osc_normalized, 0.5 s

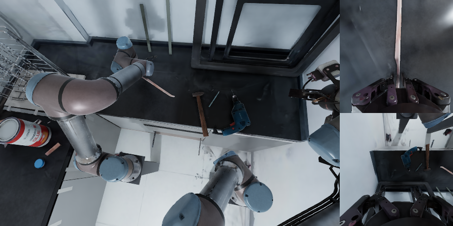R 379 -385 429, 49 -2 -87, 1 100 -1, 87. L 627 395 18, 1 0 -100, -89 45 -1, 25. Camera 76 -4 967, 29 14 -95, 17 -98 -9

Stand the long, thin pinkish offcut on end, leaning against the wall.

[0.000, 0.000, 0.000, 0.000, 0.000, 0.000, -1.00, 0.000, 0.001, -0.028, 0.000, 0.000, 0.000, 0.45]
